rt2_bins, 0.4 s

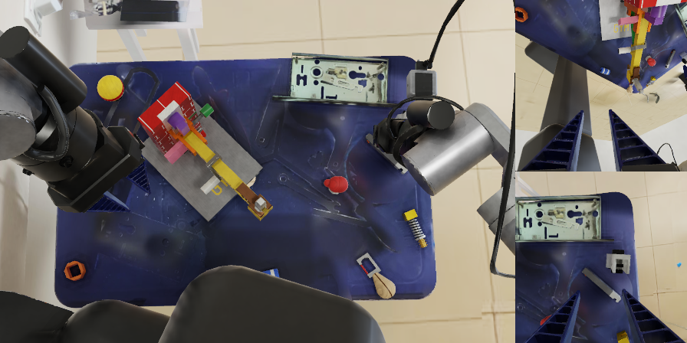R 459 -162 102, 33 14 -93, 25 -97 -6, 56. L 209 187 337, -10 -34 -93, 83 -54 11, 34. Camera 138 -1 1166, 18 5 -98, 28 -96 0

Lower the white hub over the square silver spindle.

0 138 122 126 120 138 119 116 128 128 128 128 128 128 172
